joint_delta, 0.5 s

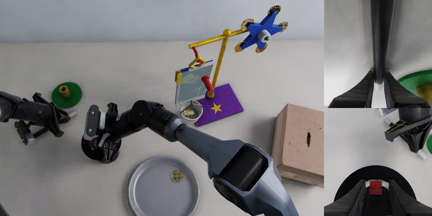R joints 43 133 -103 49 40 -74, 304 199 103, -1 71 -71, 100 1 0, 32. L joints 18 124 -69 -47 41 -71, 411 329 16, 30 -40 -87, 81 59 0, 13. Camera 2 -2 862, 47 2 -88, 2 -100 -1

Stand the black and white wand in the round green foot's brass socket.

R456358612488553492501 L462430492551466544487
